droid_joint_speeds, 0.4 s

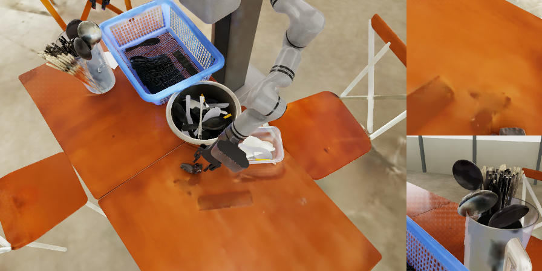R joints -24 65 -94 -115 -60 -35 112, 324 -243 214, 66 56 -50, 65 -76 1, 31. L joints -21 -66 104 47 78 59 191, 423 461 91, 45 -22 -87, 20 -92 34, 38. Camera 629 697 916, -30 -33 -89, -75 66 0

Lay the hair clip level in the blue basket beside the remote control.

[0.00, 0.00, 0.00, 0.00, 0.00, 0.00, 0.00, 0.51, -0.22, -0.22, 0.03, -0.45, 0.02, -0.05, 0.25, 0.52]
